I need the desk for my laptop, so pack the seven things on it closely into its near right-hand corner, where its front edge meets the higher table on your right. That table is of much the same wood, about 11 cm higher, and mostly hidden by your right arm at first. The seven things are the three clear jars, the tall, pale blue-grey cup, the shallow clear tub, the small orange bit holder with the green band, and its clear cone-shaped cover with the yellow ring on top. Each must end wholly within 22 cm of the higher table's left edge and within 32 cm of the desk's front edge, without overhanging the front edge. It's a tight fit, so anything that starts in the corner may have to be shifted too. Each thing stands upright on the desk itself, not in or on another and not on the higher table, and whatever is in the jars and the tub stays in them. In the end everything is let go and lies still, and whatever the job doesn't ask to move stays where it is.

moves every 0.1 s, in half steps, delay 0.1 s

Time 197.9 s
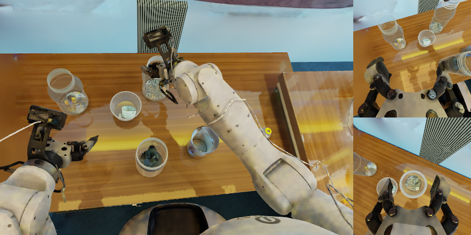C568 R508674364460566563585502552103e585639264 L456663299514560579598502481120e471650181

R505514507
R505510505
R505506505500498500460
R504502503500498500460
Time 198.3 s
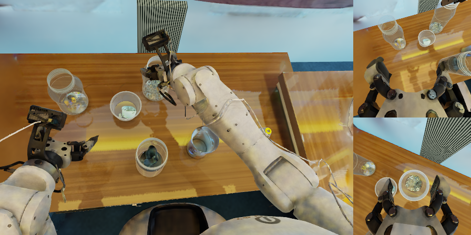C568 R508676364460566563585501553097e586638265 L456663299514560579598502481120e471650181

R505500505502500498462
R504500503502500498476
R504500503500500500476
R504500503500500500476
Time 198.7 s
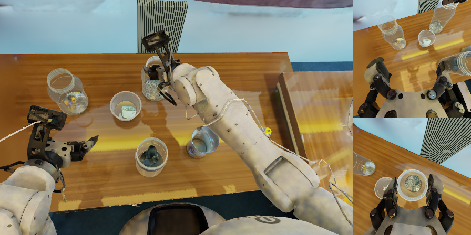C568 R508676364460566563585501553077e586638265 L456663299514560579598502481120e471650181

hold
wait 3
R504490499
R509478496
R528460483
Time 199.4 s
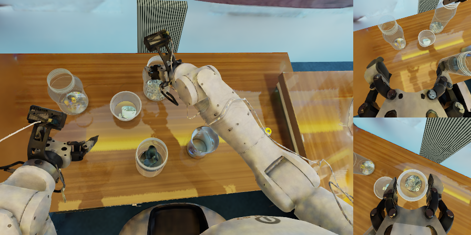C568 R510675364461567563585500553077e589640264 L456663299514560579598502481120e471650181

R545446470502496502490
R578450459502492502490
R600456447502490502490
R616468442502490502490
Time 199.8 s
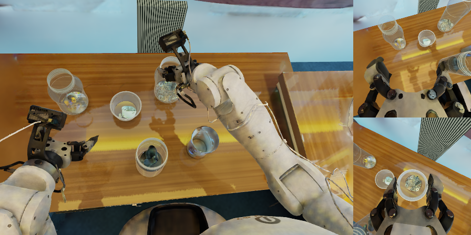C568 R522667358458567561583500556077e599645261 L456663299514560579598502481120e471650181

R615476437502488502490
R615480433502488502490
R616482430502490502490
R613482425502492500490
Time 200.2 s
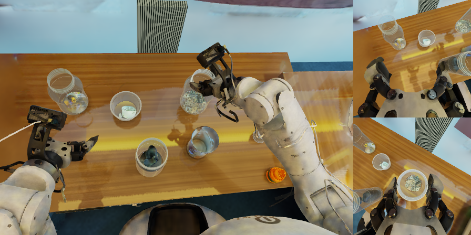C568 R546663345453567557577500563077e621652251 L456663299514560579598502481120e471650181

R612484420502492500490e611498426
R607482415502490500490e612486420
R607480415500492500490
R603474413500492500490
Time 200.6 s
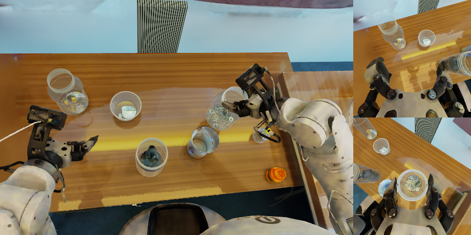C568 R568660329449567554573500568077e642651236 L456663299514560579598502481120e471650181

R603472413502494500490
R603472413
R603474413e566438375
R605480425498506498490e533452376
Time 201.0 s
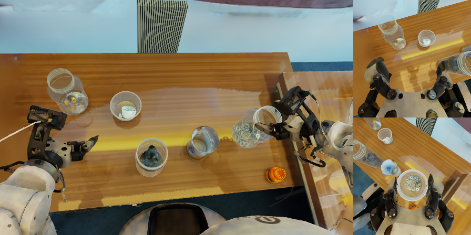C568 R591653310446565553570500571077e658643212 L456663299514560579598502481120e471650181

R609486436498512498490
R602504461500520500490
R594518480500524502490
R570532496498520502490
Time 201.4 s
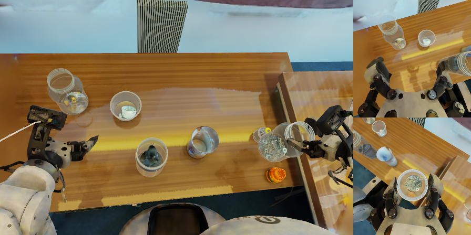C568 R611653301453566558577499563077e658639193 L456663299514560579598502481120e471650181

R553540502500518502490
R528532504500512502490
R514522501500506502490
R504508501
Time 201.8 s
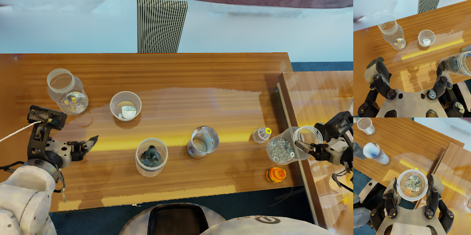C568 R619659302458566562583499556077e654640187 L456663299514560579598502481120e471650181

hold
hold
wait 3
R504508501500502502490
R508518502
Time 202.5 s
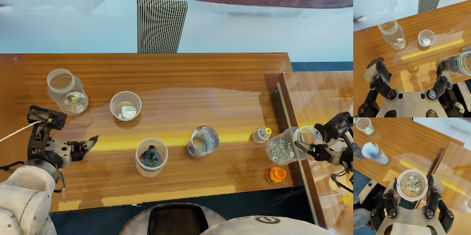C568 R619660302458566563583500556077e653641186 L456663299514560579598502481120e471650181

R516540503498504502490
R520556504498506502490
R518558504
R512552502
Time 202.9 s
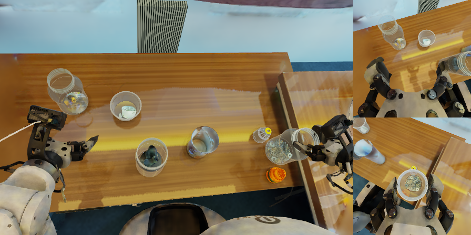C568 R623669303459566563584501553077e651642185 L456663299514560579598502481120e471650181

R505536503
R504526503
R502514502
R502510502
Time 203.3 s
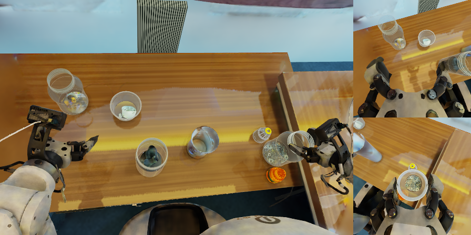C568 R624675303459566563585501553077e649642184 L456663299514560579598502481120e471650181

R500504502
hold
hold
hold
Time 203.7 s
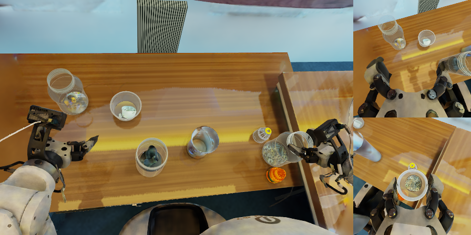C568 R624676303459566563585502553077e649643184 L456663299514560579598502481120e471650181

R500500502500502500517
R500500502500502500517
R500500500500500500514
hold
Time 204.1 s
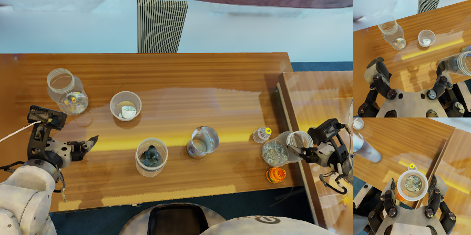C568 R623675303459566563585501553091e649643185 L456663299514560579598502481120e471650181

hold
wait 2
R500490500
R500476500
R492454500500498498500
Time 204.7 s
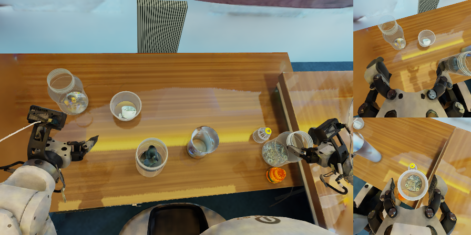C568 R623674303459566563585502553092e650643185 L456663299514560579598502481120e471650181

R485444501
R464436505498492498500
R445436507496486497500
R411446509497480493527
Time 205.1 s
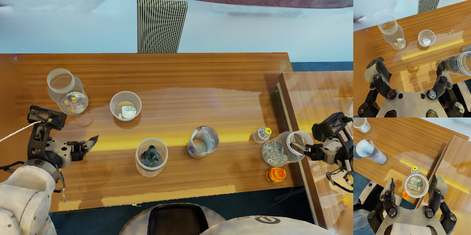C568 R619664303458568560583503555092e654641190 L456663299514560579598502481120e471650181

R386460508497476493527
R369474500497474493518
R368484498497476493500
R365492491497476495500
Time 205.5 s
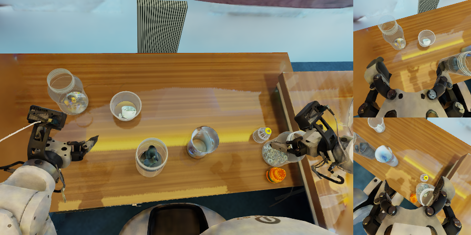C568 R597658304453572551575502567119e661640206 L456663299514560579598502481120e471650181

R365496489499478496500e488512612
R364498487501480496500e468520608
R365500483501482496500
R365500479498484498500
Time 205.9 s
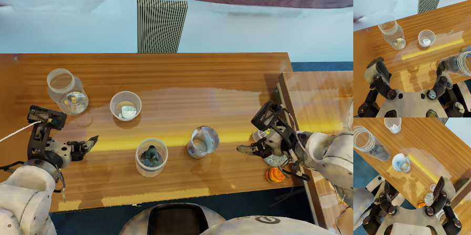C568 R571659302450575543565500576119e657643227 L456663299514560579598502481120e471650181

R364500477498484500500
R364502477500484500500e423514587
R366506475500486500500e426502585
R372510476500486498500
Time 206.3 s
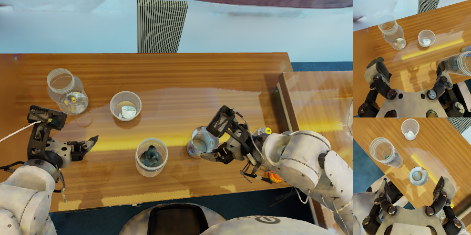C568 R544660297447576537558501581119e640650243 L456663299514560579598502481120e471650181

R371514472498486498500
R379522474498488498500
R387530475498488498500e423490546
R410532482498492498500e445484540
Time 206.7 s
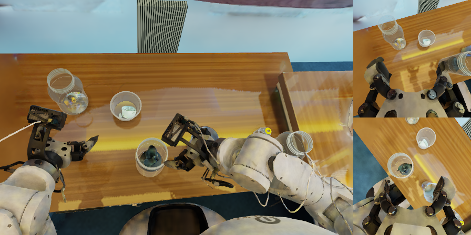C568 R520664292445577532551501586119e623651253 L456663299514560579598502481120e471650181

R433530489501494496500
R457522491
R473514494500496500500
R488506500e497490514
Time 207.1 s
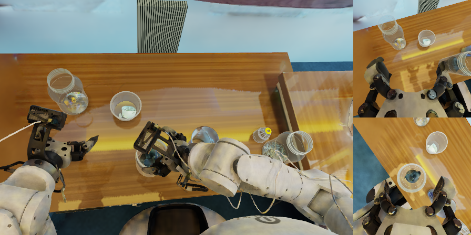C568 R507670290445578529548500588119e615650257 L456663299514560579598502481120e471650181

R494502499e501490515
hold
hold
hold
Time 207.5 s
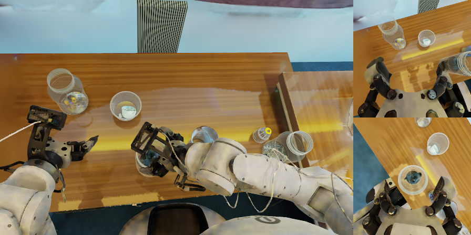C568 R506670290445578529547500588119e614649259 L456663299514560579598502481120e471650181

hold
R500510502
R497518504
R497532504
R496540501e506500501
R498536500e505498503
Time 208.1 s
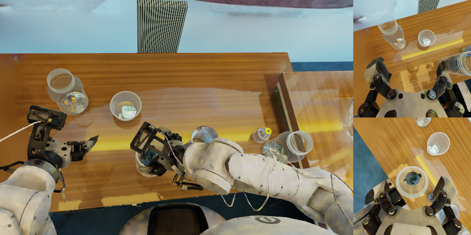C568 R505674291444578529547501588119e615649258 L456663299514560579598502481120e471650181

R500526500
R500516502
R500512500
R500508498500500498460
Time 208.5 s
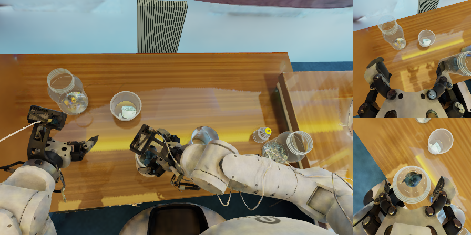C568 R505679291445578529547500588119e615649258 L456663299514560579598502481120e471650181

R501504496500500498460
R500502498500500500466
R500500498500500500479
R498500498500500500479
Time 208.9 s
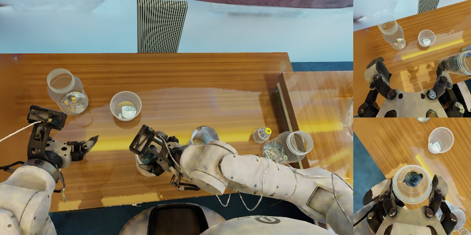C568 R505679291445578530547500588096e615649258 L456663299514560579598502481120e471650181

R500500498500500500479
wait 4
R503490505
R506480509
R515460536
R523446558
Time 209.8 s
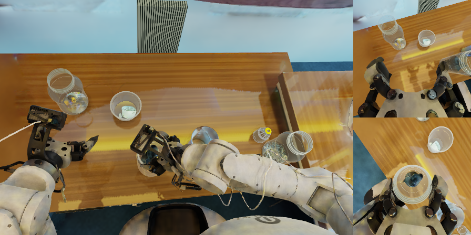C568 R506677292445579529547501588096e616648259 L456663299514560579598502481120e471650181

R538446593502504502490
R550454614
R568468628502506500490e538458534
R574476627504508501490e541460531
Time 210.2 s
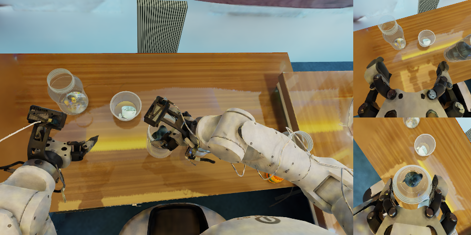C568 R514669309445579528547502588096e620643264 L456663299514560579598502481120e471650181

R589484618504508499490
R597486607502506500490
R610490593500508500490
R620494583500508500490
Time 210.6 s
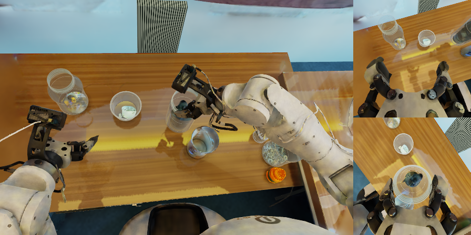C568 R532667330446578531550501586096e630637267 L456663299514560579598502481120e471650181

R625498568502506500490
R631498561502508500490
R633500549502508500490
R634502543500508500490
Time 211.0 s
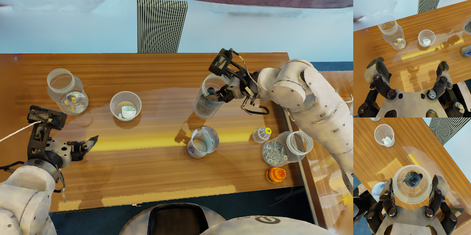C568 R560667343448578534554500584096e644633263 L456663299514560579598502481120e471650181

R636506532500508500490
R638504526500506502490e551490459
R639508508500506500490e553492451
R639510497500508500490
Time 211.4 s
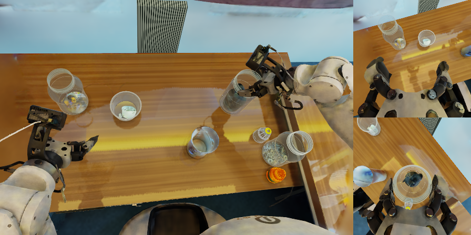C568 R584668348449578535556500583096e654630256 L456663299514560579598502481120e471650181

R626512482500508500490
R613514476500508502490
R586516470
R567518473
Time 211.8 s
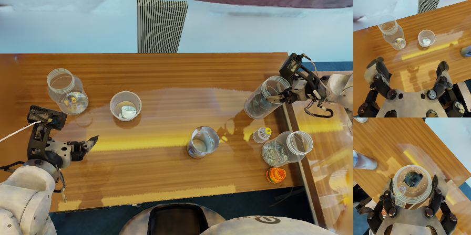C568 R608671344450578537560500580096e665626246 L456663299514560579598502481120e471650181

R539512479
R525508487500502500490
R507500493
R500498498
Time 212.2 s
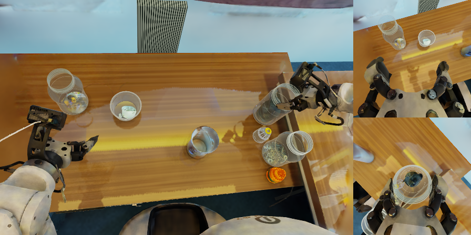C568 R616674340451579538561500579096e669623240 L456663299514560579598502481120e471650181

R498496502
R497496504
R497496504
R497496504
R498496502
R500496502
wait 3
R507504497
R514508493
R524518484
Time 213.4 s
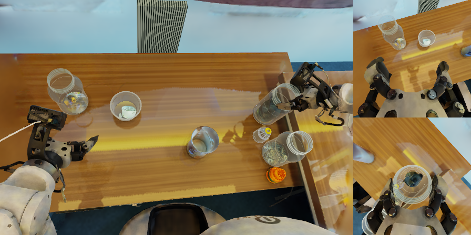C568 R617673340450578538561500579096e670622239 L456663299514560579598502481120e471650181

R529526479
R524526482
R517524487
R507516493
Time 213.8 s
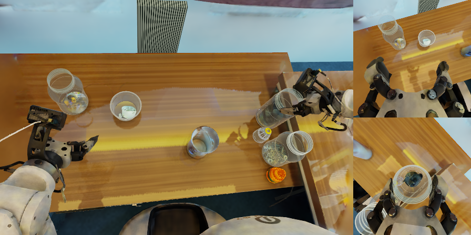C568 R620677338450578538561500579096e671621237 L456663299514560579598502481120e471650181

R505514495
R503508496
R503508496
R500506498
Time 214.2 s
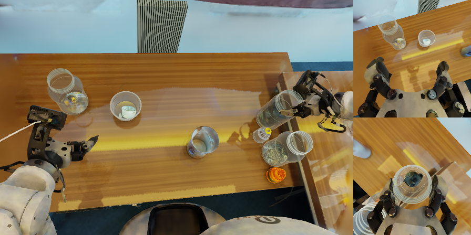C568 R621678337450578538561500579096e671622236 L456663299514560579598502481120e471650181

R502506498
R500504498
R501504496
R500504498
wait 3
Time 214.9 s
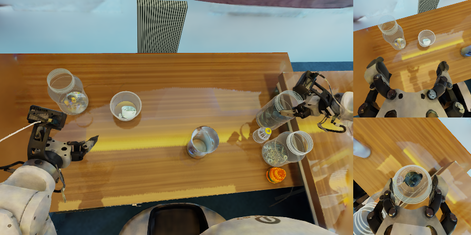C568 R621679337450578538561500579096e671622236 L456663299514560579598502481120e471650181

R500500500500502500517
R500500500500502500517
R500500498500500500514
hold
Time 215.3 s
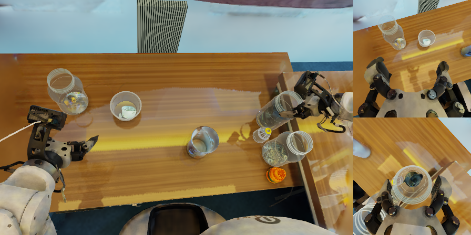C568 R621679337451578538561500579110e671622236 L456663299514560579598502481120e471650181

hold
hold
hold
R505490497 L507506505498504502460
R510480492 L515512509498510502460
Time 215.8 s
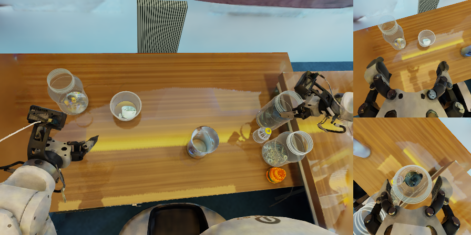C568 R622679337451578538561500579111e672621235 L456663299514560579598502480114e471650181

R524460484500508500500 L531528520495524505460
R533446478500512500500 L545540529491532506460
R547440477502524498500 L557550540488542510461
R553442478502538500500 L564556546489548512476
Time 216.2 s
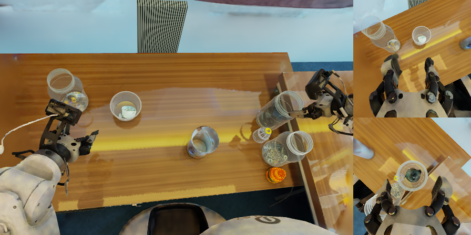C568 R627670334453577542567501574111e676613231 L462669303526565572593504463055e465650187

R560454484502542500500 L566558548489548512491
R563466492502544500500 L566558548491548515500
R565476501502546500500 L563558549493548517500e437480589
R564480505502546500500 L565558550493548515500e440472596
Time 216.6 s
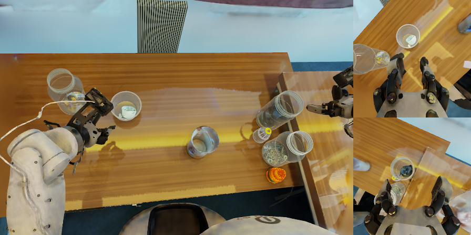C568 R641659333470575559590501544111e681594222 L477682313543573553571509430038e454649205

R560484506502544500500 L558560546493546517500
R555484509504544501500 L558558546495544515500
R545484509504538501500 L549546542498536512500e493482586
R537484509504530499500 L542538537498528508500e489476573
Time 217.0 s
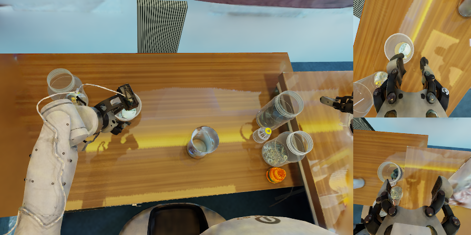C568 R652656335490573567599501514111e681587220 L488693322549579536545513412038e449646222

R523488507502520498500 L520528524498518508500
R511492504502512500500 L513518515499510506500
R504496503502506502500 L509506508e489486516
L505502503e486488507
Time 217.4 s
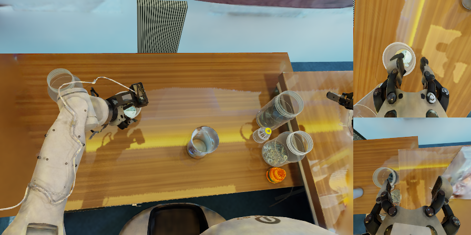C568 R656654335497572569600500504111e681586220 L491697326548581532537514408038e448644230

L496500499
hold
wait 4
L502510500
L502520502
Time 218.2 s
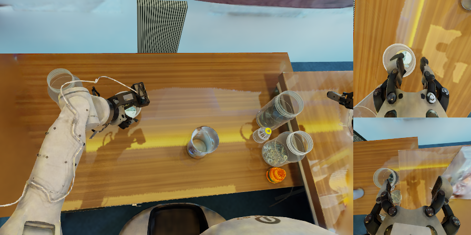C568 R656654336497572569600500503111e681586220 L491698326548582532537514408038e447642231

L504536503e490488510
L506542501e485484513
L498538500
L500528500
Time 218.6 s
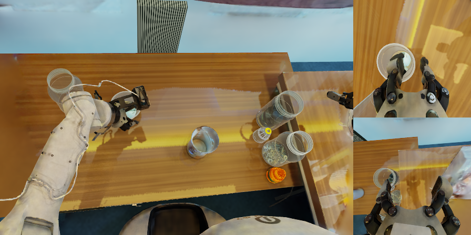C568 R656654336497572569600500503111e681586220 L491705326548582532537514408038e445641232

L502516502
L504510503e481478514
L504504503500500498462e479478514
L494502501500502502462
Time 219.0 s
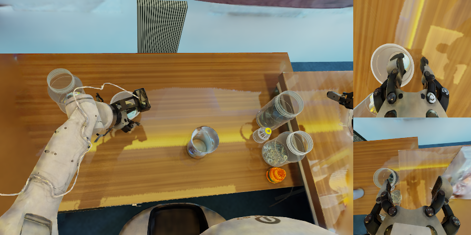C568 R656654336497572569600500503111e681586220 L492708326549581532537513408032e445640233

L500500502500500500475
L500498502500500500493
L500498502500500500493
L502498502502500500493
